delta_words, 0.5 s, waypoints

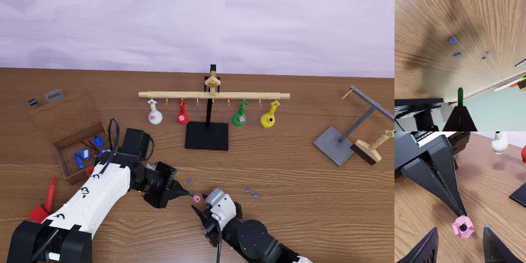R 22 707 180, -68 30 67, 70 1 71, 36. L -20 735 217, 73 69 -2, 37 -36 86, 3. Camera 849, 2 88 47, 100 -2 0

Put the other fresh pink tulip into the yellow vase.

R left 8 down 3 away 9 tipaway 0 open 1 L right 0 tipaway 0 close 3
